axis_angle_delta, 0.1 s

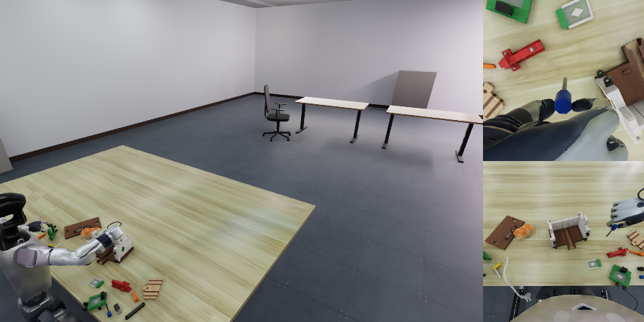R 295 -165 188, -3 -2 -100, 22 97 -3, 15, tips -6 81 132, -3 109 131, -11 81 86, -26 81 86, -39 85 77. L 215 425 84, 60 -42 -68, 61 79 6, 39, tips 0 72 135, 0 125 135, 12 82 88, 27 82 88, 40 85 79. Camera -206 -1270 1109, 76 50 -41, 55 -84 0

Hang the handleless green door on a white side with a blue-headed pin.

right position: 0.0 0.0 0.1; rotation: 0.89 0.11 -0.45 0.3; gripper: 0.0; thumb: 0.0 0.0 0.0
left position: -0.9 0.9 -1.3; rotation: 0.42 0.83 0.37 2.5; gripper: 4.3; thumb: 0.0 0.1 0.0; index: 0.0 -0.1 0.0; ring: 0.0 0.0 0.0
